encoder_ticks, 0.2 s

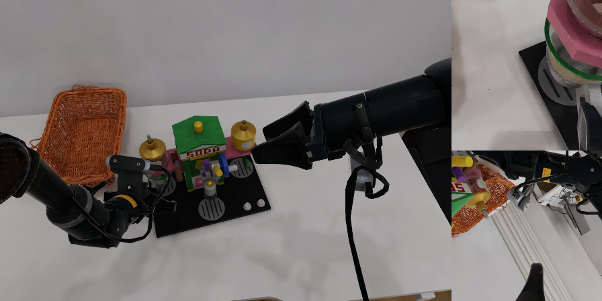R joints 6 83 -47 73 61 92, 274 -93 349, 16 86 -49, -81 40 43, 65. L joints -30 130 -45 -17 -39 2, 382 119 68, 67 -19 -71, -28 -96 -1, 8. Camera 8 -5 695, 60 -7 -80, -11 -99 0
2117,2995,1516,2880,2743,3097,65,1702,3532,1539,1853,1602,2070,8

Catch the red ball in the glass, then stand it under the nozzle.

2117,2995,1516,2880,2743,3097,65,1707,3563,1530,1867,1583,2059,0
